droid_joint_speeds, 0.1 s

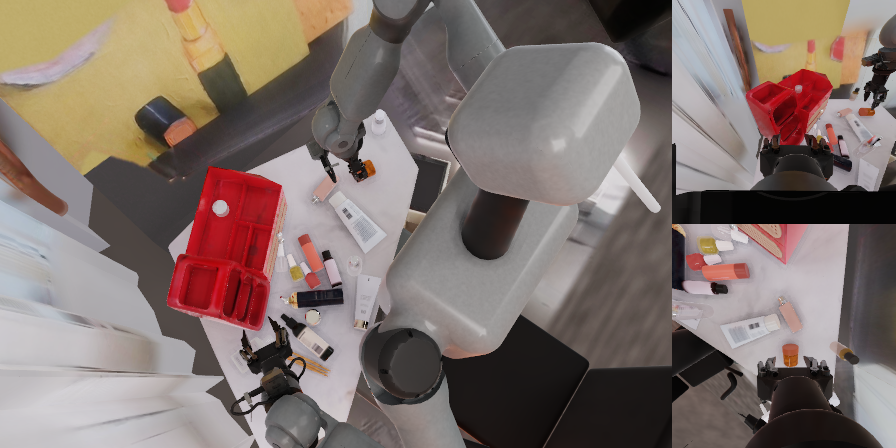R joints 49 75 -125 108 123 -40 11, 327 -176 84, -12 -19 -98, 86 -51 -1, 69. L joints 127 -61 -74 -137 -26 29 34, 261 304 219, 68 -33 -65, -43 -90 0, 60. Camera 59 294 1422, 16 -22 -96, -81 -59 0

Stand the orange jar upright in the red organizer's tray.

[-0.03, 0.41, -0.19, -0.24, 0.23, -0.01, -0.23, 0.22, 0.00, 0.00, 0.00, 0.00, 0.00, 0.00, 0.00, 0.34]
